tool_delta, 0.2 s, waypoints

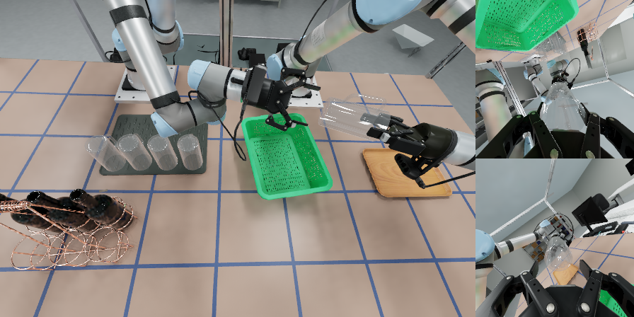R 210 356 359, 95 0 -31, -24 63 -74, 88. L 335 360 316, -95 -1 31, -29 -36 -89, 76. Camera 710, 5 86 50, 100 -6 0

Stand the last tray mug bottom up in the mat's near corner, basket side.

R500500541499500500500 L500500500500500500460
